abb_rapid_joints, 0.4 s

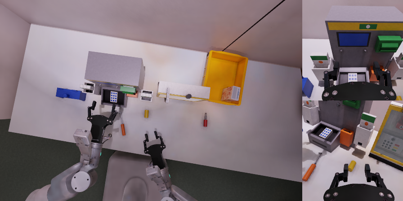R joints 43 51 -75 -121 56 13 -42, 486 -61 116, 89 39 -25, 43 -89 16, 34. L joints -34 28 39 -111 -62 35 57, 587 136 201, 96 -1 -26, -1 -100 2, 68. Camera 605 -44 812, 5 1 -100, 14 -99 0
T_ROB_R: MoveAbsJ [42.6,50.5,-75.0,-120.5,55.8,13.0,-41.8], vmax, fine, tool0;
T_ROB_R: g_MoveTo 34.4;
T_ROB_L: MoveAbsJ [-33.6,28.3,39.0,-111.2,-61.6,35.1,56.5], vmax, fine, tool0;
T_ROB_L: g_MoveTo 68.0;

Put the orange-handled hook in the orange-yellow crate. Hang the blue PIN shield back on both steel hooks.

T_ROB_R: MoveAbsJ [38.5,34.6,-77.2,-116.8,58.0,16.7,-56.5], vmax, fine, tool0;
T_ROB_R: g_MoveTo 33.6;
T_ROB_L: MoveAbsJ [-19.1,47.2,33.1,-114.7,-58.2,19.5,42.7], vmax, fine, tool0;
T_ROB_L: g_MoveTo 69.4;
